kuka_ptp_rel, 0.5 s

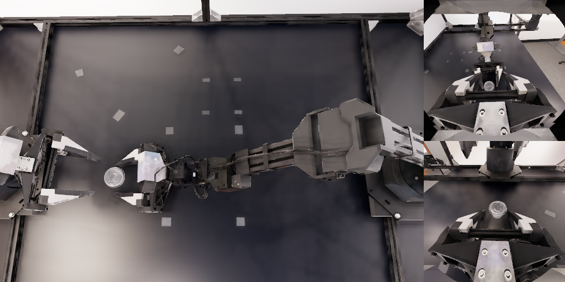R joints 1 48 2 1 -31 -1, -10 194 20, -2 95 -32, 100 2 0, 60. L joints -9 -48 85 -16 -14 14, -22 215 139, -8 -91 -40, -100 9 0, 60. Camera -135 -33 787, 27 2 -96, 0 -100 -2

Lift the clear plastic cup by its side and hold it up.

R: PTP_REL {A1 -0.07, A2 -0.06, A3 0.02, A4 -0.12, A5 0.02, A6 0.10}
